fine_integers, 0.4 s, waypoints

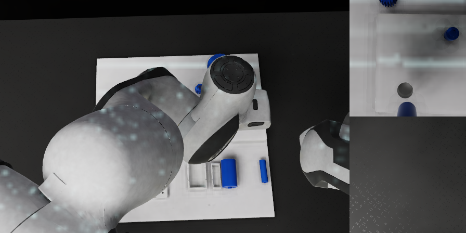R 366 -369 131, 0 1 -100, 1 -100 -1, 30. L 432 -126 78, 0 0 -100, 0 -100 0, 15. Camera 147 -23 1006, 32 -2 -95, -6 -100 0
36606,-36879,13086,-31364,-150,-22,3034,43239,-12593,7841,-31375,-2,-39,1481

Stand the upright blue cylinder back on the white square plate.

36868,-36909,13096,-31379,-102,-8,2968,43026,-12472,7756,-31399,37,-9,883
